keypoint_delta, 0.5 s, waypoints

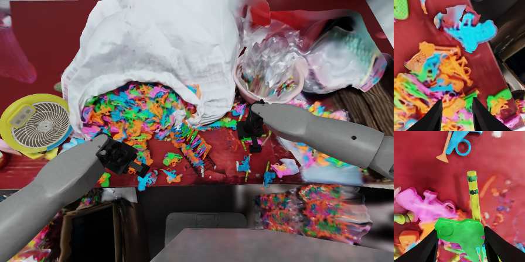R 217 797 326, 1 100 -1, -100 1 -9, 47. L -258 733 185, -1 100 1, -47 1 -88, 31. Base. Head 0 66. Camera 863, 0 91 40, 100 0 0

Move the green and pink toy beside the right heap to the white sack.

R464534497454500499542498505 L501501498499499496503499503 B500500500 E500500
